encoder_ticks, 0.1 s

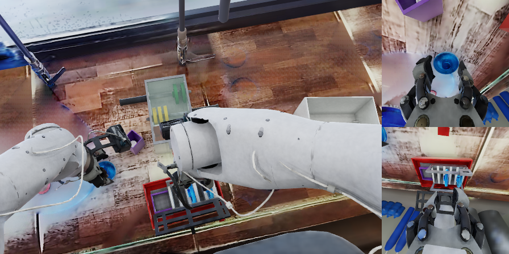R joints 57 -93 -51 -97 98 34 37, 359 -4 149, -1 8 -100, 9 -99 -8, 32. L joints -38 -75 78 -86 -13 -30 -11, 462 218 30, 7 -19 -98, -94 -34 0, 58. Camera 188 38 898, 37 -8 -92, -21 -98 0
2691,995,1469,940,3158,2432,2473,32,1614,1198,2931,1071,1900,1708,1920,58

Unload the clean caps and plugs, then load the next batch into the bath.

2706,1064,1456,930,3124,2369,2509,34,1546,1222,2929,1021,1903,1695,1933,17
